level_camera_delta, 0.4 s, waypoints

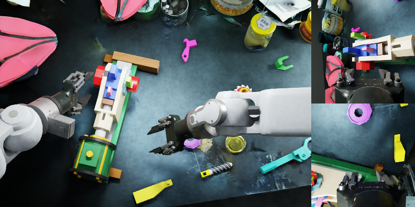R -11 1158 266, -59 81 -5, 11 3 -99, 46. L -174 1119 414, 40 69 60, -17 70 -69, 66. Camera 1278, 0 95 31, 100 0 0

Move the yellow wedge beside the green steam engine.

R515562387500472488501 L500500500500500500499
